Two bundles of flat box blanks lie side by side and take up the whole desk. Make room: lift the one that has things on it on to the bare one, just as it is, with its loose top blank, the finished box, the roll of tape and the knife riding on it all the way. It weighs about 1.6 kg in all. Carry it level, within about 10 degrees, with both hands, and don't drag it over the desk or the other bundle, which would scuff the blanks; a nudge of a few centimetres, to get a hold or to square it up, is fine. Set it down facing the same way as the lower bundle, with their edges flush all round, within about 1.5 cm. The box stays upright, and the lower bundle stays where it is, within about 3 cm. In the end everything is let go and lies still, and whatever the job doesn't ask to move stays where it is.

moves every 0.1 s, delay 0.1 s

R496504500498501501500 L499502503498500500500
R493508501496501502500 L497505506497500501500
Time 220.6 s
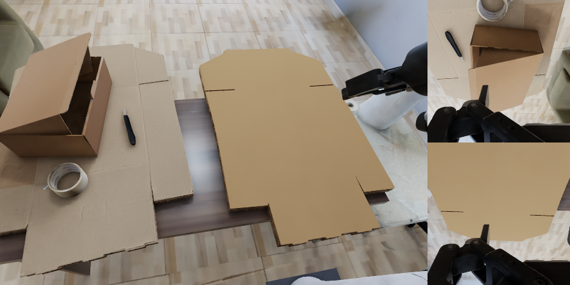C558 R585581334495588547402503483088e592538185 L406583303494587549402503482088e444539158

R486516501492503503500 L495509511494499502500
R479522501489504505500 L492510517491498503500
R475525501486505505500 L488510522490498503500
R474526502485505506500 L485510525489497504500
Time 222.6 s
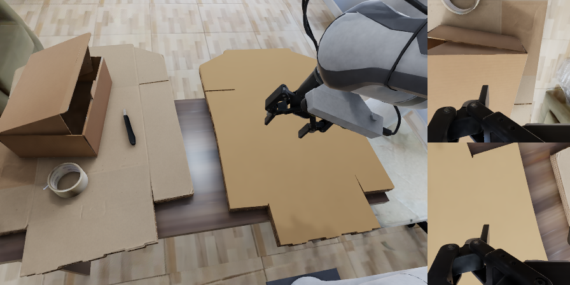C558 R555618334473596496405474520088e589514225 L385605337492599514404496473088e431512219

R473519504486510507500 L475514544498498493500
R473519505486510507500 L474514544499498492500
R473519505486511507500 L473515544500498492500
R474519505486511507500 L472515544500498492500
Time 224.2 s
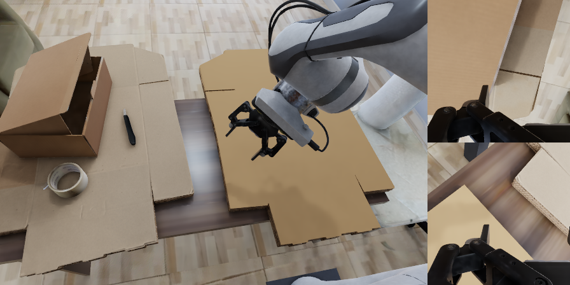C558 R534641334449582473425473560088e582513259 L362623374514596524409522464088e414527261

R482512507492509504500 L488511533506501491500
R481514507492510504500 L486514535507501491500
R479516507491511505500 L486517538509500490500
R482512507493509504500 L489513533508500492500
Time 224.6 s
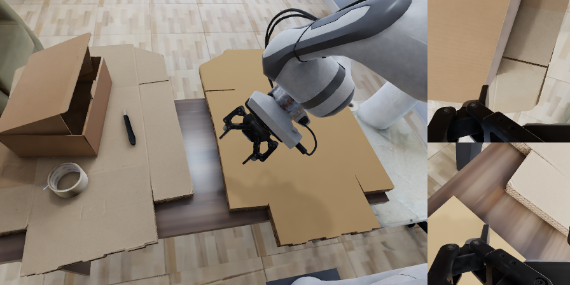C558 R529645334444578471431475568088e580514264 L358627382520594529411530465088e410532267

R481514507492510504500 L488516535509501491500
R479516508491511504500 L487518539511501490500
R482512508492509503500 L490513533509501492500
R480515507492510503500 L488518535510500491500
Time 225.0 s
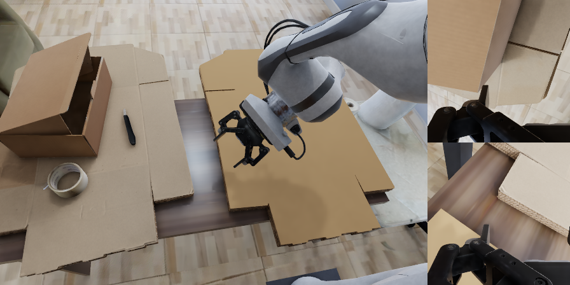C558 R525651334437572471439479577088e578517271 L354634391528588538415541467088e403541273

R478516507491511504500 L489520538512500491500
R481511506493509503500 L492514532510501492500
R480514506492510503500 L491519534512501492500
R478515507491511504500 L491521537514500492500
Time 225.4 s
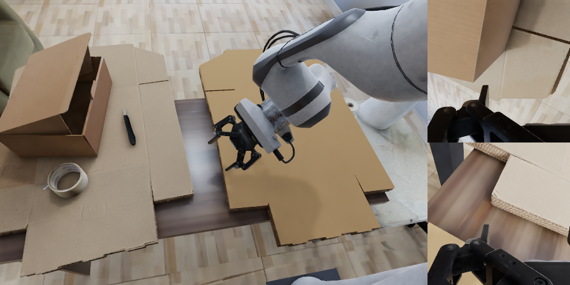C558 R520655334433568471447483583088e575519277 L352640398534583545418550470088e397550277

R475518507489513505500 L492525539516500491500
R474521506488514505500 L491529540516500492500
R480516506491510503500 L492522532513500494500
R481514506492509503500 L493519530512500495500
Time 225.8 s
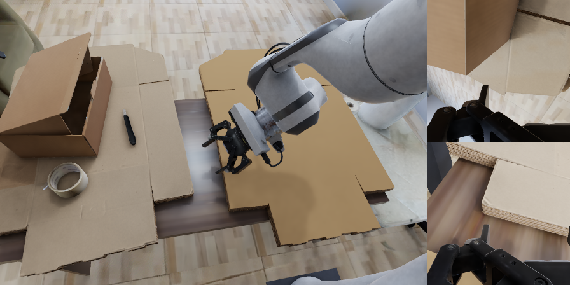C558 R515661334427562473458489590088e573522283 L351649406541573555423560477088e392560280

R482510507493509503500 L494515528512500495500
R484506507494508503500 L495509524510500496500
R485506507494508503500 L496510522510500497500
R486505506494507503500 L496509520509500497500
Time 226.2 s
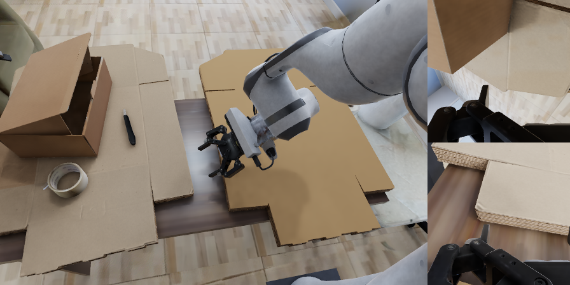C558 R511665334424559475464494593088e572525288 L350654411544567560425564482088e388569281

R487505506495507503500 L497508519508499497500
R489502506496505502500 L497505515507499498500
R490501506496504502500 L497503514506499498500
R490501506496504502500 L498502513506499499500
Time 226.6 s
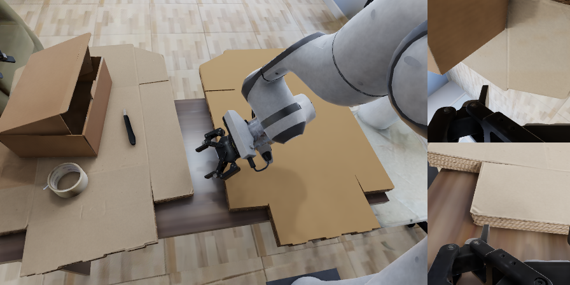C558 R509667334422558476468497595088e571527290 L350657413545563563427567485088e387574282

R489501506496505502500 L498502513506499499500
R490500505497504502500 L498502512506500499500
R491500505497504502500 L498503511506500498500
R491500505497504502500 L498503511506499498500
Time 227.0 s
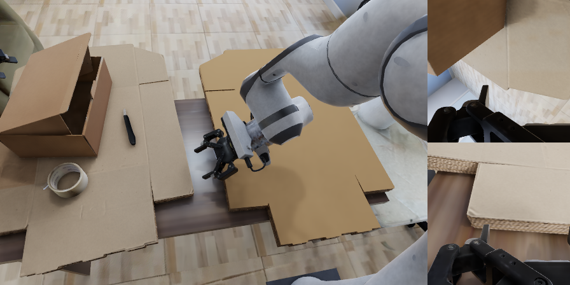C558 R508668335421557477470498596088e570528291 L350659415546562564427567487088e387576282

R492499505497504502500 L498501509505499498500
R493498505498503502500 L498499508504499499500
R494497505498502502500 L497497507503499499500
R494496505499502502500 L498496507503499500500
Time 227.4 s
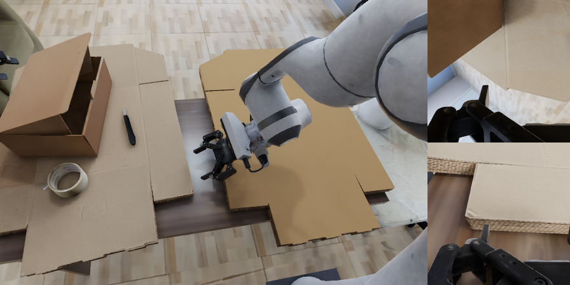C558 R507670334420556477472500596088e570529292 L350660416546560566428568488088e386578283

R494495505499502502500 L498496507
R494495505499502502500 L498497506
R495495504 L498498505
R497496503 L499499503
